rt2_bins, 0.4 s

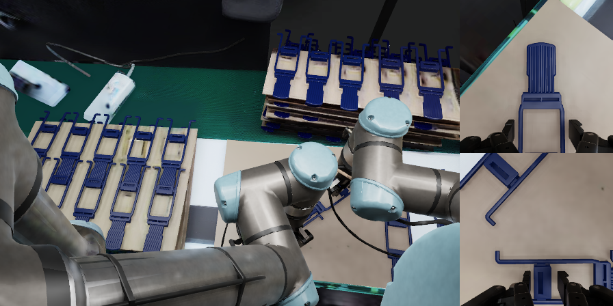R 402 -191 25, 0 0 -100, -64 77 0, 36. L 284 -46 21, -8 9 -99, 76 65 0, 68. Camera 82 0 779, 46 11 -88, 12 -99 -6

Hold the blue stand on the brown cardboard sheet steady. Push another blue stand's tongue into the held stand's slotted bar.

0 129 127 143 128 128 128 34 128 129 143 128 128 128 1
